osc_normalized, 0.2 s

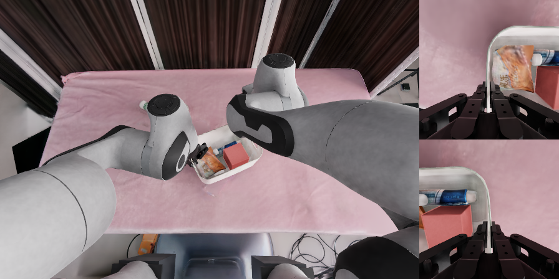R 475 -154 147, -13 2 -99, 38 -92 -7, 5. L 379 61 150, -7 -8 -99, 41 -91 5, 4. Camera 154 -23 866, 40 4 -92, 1 -100 -3

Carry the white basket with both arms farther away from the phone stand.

[-0.133, -0.095, -0.009, 0.000, 0.000, 0.000, 1.00, -0.126, -0.094, -0.005, 0.006, 0.004, -0.015, 0.99]
